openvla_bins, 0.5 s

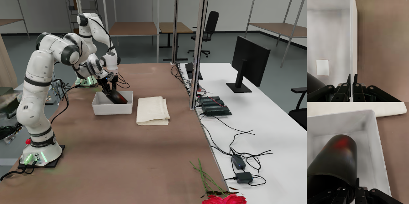R -349 -50 1578, 32 83 45, -5 49 -87, 11. L -341 -72 1739, 1 92 40, -7 -40 91, 4. Camera 886, 0 -87 -50

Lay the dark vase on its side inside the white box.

111 153 142 127 150 89 0 128 128 128 128 128 128 0
